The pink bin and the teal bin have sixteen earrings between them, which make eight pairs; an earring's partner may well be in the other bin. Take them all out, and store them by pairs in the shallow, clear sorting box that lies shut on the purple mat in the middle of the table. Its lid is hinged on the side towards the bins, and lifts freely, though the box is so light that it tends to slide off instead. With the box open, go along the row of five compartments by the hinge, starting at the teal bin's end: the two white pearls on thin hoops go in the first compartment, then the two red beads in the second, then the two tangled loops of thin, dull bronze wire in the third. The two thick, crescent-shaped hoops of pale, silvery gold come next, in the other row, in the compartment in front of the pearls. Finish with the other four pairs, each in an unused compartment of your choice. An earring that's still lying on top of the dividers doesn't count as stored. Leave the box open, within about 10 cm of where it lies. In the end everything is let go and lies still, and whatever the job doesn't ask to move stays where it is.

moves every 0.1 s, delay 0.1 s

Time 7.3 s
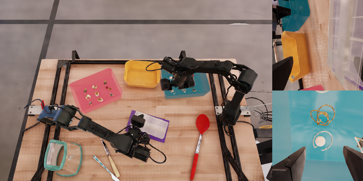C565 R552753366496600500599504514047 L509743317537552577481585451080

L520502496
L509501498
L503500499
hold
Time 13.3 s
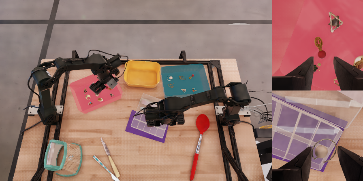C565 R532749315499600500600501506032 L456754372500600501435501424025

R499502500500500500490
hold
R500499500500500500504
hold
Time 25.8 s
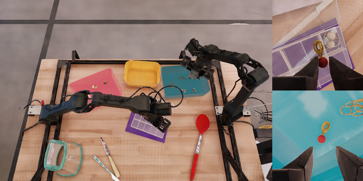C565 R581753393505599514415497553027 L525748316532595499573475437012

L502507500500499500504
hold
L500499500500500500490
hold
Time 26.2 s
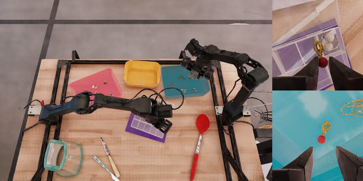C565 R582753393505599514415497553027 L526750316532595499573475436012

L500499500500500500504
R500506499
R500511499 L500499500500500500490
R500515499 L500506500
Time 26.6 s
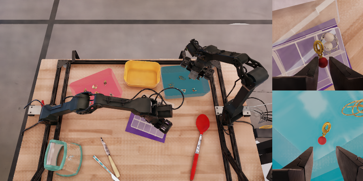C565 R582756393505599514415497553027 L526750316532595499573475436012

R501516500 L501512500500500499504
R501515500 L500514500
R500511500 L500513500500501500490
R499505500500501500481 L500507501500500500514
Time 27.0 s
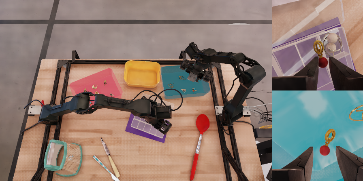C565 R582760393505599514415497553027 L526755316533594499573474436012

R500502499500500500481 L500503500500500501505
R499501500500500500489
R498501499
hold
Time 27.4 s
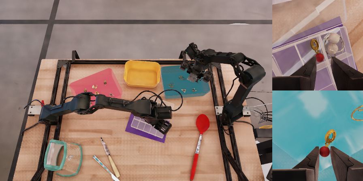C565 R582761393506599515415497553012 L526755316532595499573475436017

hold
R500501500499500500504
hold
hold
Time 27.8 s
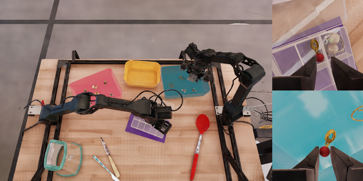C565 R582761393506599514415498553012 L526755316532595499573475436017

hold
hold
R499493499 L498491501
R499487498 L496484502500499500500
R491478489500498501500 L482482507498494501523
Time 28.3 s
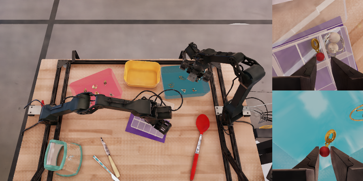C565 R582759393506599514415498553012 L525753317532595499573475436017

R484473481499497501500 L469484514497490503523
R472472468498494500500 L450488522495484505514
R465473458498493500500 L439489527494481505500
R460475452497491501500 L433490529494479506500
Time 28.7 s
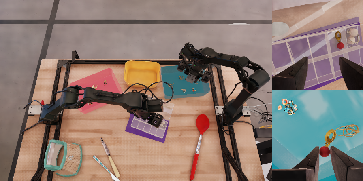C565 R570747378504599511411499545012 L504746326526597500587476457040

R460475452497492501500 L433489529495479506500
R459480450497492501500 L433490529495478506500
R458484449497491501500 L432489529495478506500
R458491448497491501500 L432491529496477506500
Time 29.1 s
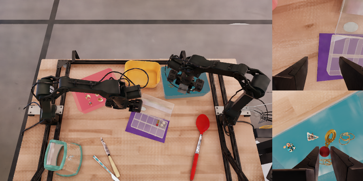C565 R555740361502600508406500535012 L480741336519598500597481483040

R457496448497491501500 L432493530496476507500
R457500448497492501500 L432501530497473507500
R457501448497492502500 L432506529497472507500
R459510451497492501500 L435518528498474507500
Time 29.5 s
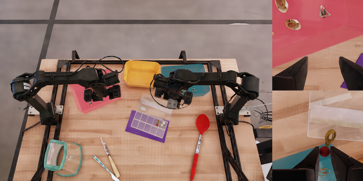C565 R538740340500600504403499523012 L453740348510599501597490520040

R462518454497491501500 L439526527499476507500
R469521464498493501500 L450527522499481505500
R476520471498495501500 L459523518500485504500
R486517485 L476518510500492502500
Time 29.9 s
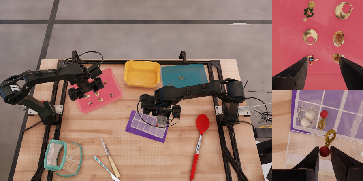C565 R525748325499600501401499513012 L432749357502600501588497547040

R493513494 L489516505500496502500
R498507499 L498508501
R500502500 L499503501
hold
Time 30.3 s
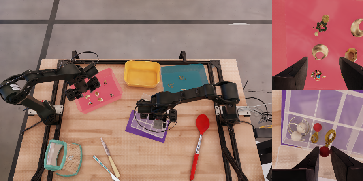C565 R523751323499600500401499513012 L429753358501600502587498549040

hold
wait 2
R500504500
R500509500
R500510500
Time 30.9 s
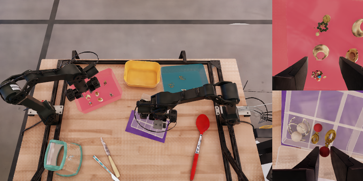C565 R523753323499600500401499513012 L429753358501600502587498549040

R500509500
R500505500500500500514
R500502500500500500505
hold
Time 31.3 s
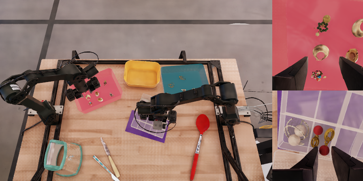C565 R523755323499600500401499513021 L429753358501600502587498549040

hold
hold
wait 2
R500492501
R501486501
